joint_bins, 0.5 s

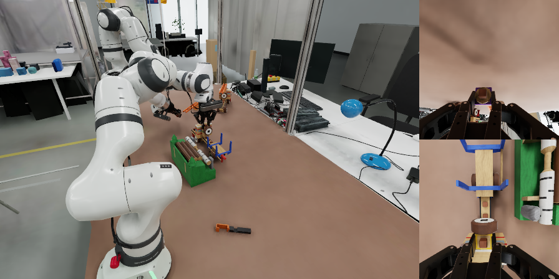R joints 87 48 -45 -80 34 114 121, 413 62 138, 1 -1 -100, -99 -13 0, 31. L joints -42 -3 0 -165 83 134 24, 330 415 73, 55 44 -71, -63 78 -1, 31. Camera 53 -936 716, 30 79 -53, 93 -36 0

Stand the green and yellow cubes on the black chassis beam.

128 128 128 127 128 129 128 0 128 128 128 128 128 128 128 0
